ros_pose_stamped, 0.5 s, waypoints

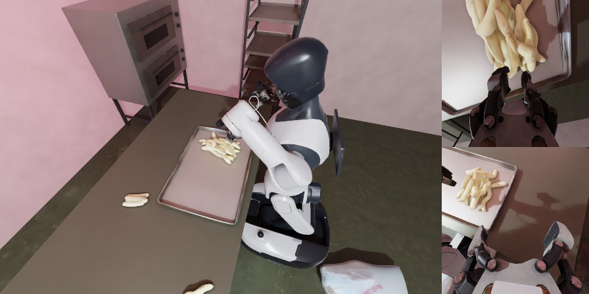R 256 -444 236, 76 30 -58, 39 -92 2, 120. L 331 -119 144, 28 -11 -95, -36 -93 0, 23. Camera 137 692 1016, 20 -63 -75, -95 -31 0
right_pose: {position: {x: 0.2557, y: -0.4442, z: 0.2364}, orientation: {x: -0.870, y: -0.180, z: -0.453, w: 0.080}}
right_gripper: {position: 0.1202}
left_pose: {position: {x: 0.3312, y: -0.1194, z: 0.1445}, orientation: {x: 0.971, y: -0.183, z: 0.149, w: 0.030}}
left_gripper: {position: 0.0235}

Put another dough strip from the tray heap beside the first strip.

left_pose: {position: {x: 0.3156, y: -0.1139, z: 0.0784}, orientation: {x: 0.952, y: -0.223, z: 0.208, w: -0.007}}
left_gripper: {position: 0.0233}
